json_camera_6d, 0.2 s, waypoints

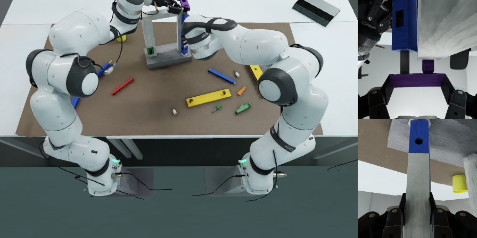R 34 -447 1122, -48 -32 82, -78 57 -23, 29. L 27 -536 971, 88 -3 48, -24 -89 39, 71. Camera 1034, 0 -40 -92
{"right": {"position": [0.034, -0.447, 1.122], "rotation": [0.393, 0.752, 0.529, -0.784, 0.575, -0.233], "gripper": 0.029}, "left": {"position": [0.027, -0.536, 0.971], "rotation": [-0.416, 0.455, 0.788, -0.238, -0.890, 0.388], "gripper": 0.071}}

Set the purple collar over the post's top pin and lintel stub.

{"right": {"position": [0.035, -0.445, 1.123], "rotation": [0.389, 0.759, 0.523, -0.786, 0.569, -0.242], "gripper": 0.000}, "left": {"position": [0.025, -0.534, 0.969], "rotation": [-0.419, 0.450, 0.789, -0.234, -0.893, 0.385], "gripper": 0.031}}
